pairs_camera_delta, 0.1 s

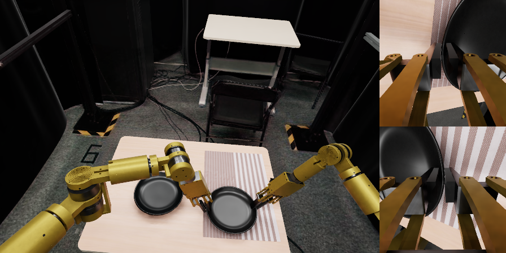R 274 327 988, -44 63 63, 89 26 36, 8. L 68 332 972, 30 69 66, 95 -29 -13, 7. Camera 942, 4 -74 -68

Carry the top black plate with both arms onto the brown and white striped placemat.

R: position x=+0 y=+3 z=+1 rotation rx=-0.1 ry=+0.1 rz=+0.0 grip=-8 | L: position x=+0 y=+2 z=+2 rotation rx=-0.1 ry=+0.0 rz=+0.0 grip=-7
